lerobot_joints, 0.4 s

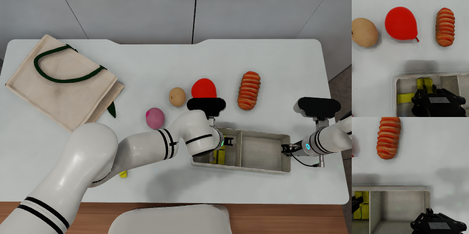R joints 84 71 -52 91 40 9 -54, 267 -343 64, 0 0 -100, -12 -99 0, 2. L joints -84 -126 151 40 -72 -44 -69, 313 -141 35, 16 -29 -94, -13 -95 27, 20. Camera 149 -6 841, 30 1 -96, -1 -100 -1
{"right_j1.pos": 84.3, "right_j2.pos": 70.6, "right_j3.pos": -51.8, "right_j4.pos": 90.6, "right_j5.pos": 39.8, "right_j6.pos": 9.2, "right_j7.pos": -53.8, "right_grip.pos": 3, "left_j1.pos": -84.1, "left_j2.pos": -126.4, "left_j3.pos": 150.9, "left_j4.pos": 40.2, "left_j5.pos": -72.4, "left_j6.pos": -43.9, "left_j7.pos": -68.8, "left_grip.pos": 32}

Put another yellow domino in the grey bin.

{"right_j1.pos": 84.3, "right_j2.pos": 70.6, "right_j3.pos": -51.8, "right_j4.pos": 90.6, "right_j5.pos": 39.8, "right_j6.pos": 9.2, "right_j7.pos": -53.8, "right_grip.pos": 0, "left_j1.pos": -83.7, "left_j2.pos": -123.4, "left_j3.pos": 151.7, "left_j4.pos": 45.7, "left_j5.pos": -71.1, "left_j6.pos": -45.3, "left_j7.pos": -72.2, "left_grip.pos": 51}
